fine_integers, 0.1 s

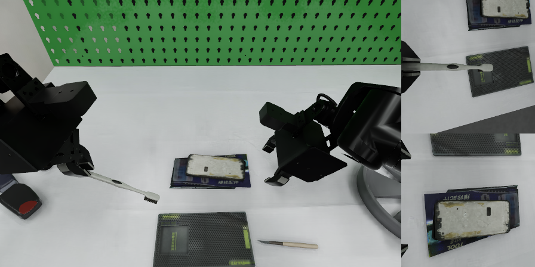R 507 -147 77, 7 47 -88, 99 -15 0, 96. L 412 240 207, -6 -33 -94, -98 18 0, 10. Camera 131 26 580, 70 -2 -71, -2 -100 1
50738,-14677,7715,-20946,-18073,-5271,9575,41210,23982,20693,18334,-21950,3126,974

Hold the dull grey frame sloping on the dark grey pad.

49514,-17284,7622,-21127,-17939,-5119,9606,41207,23978,20702,18336,-21945,3125,292
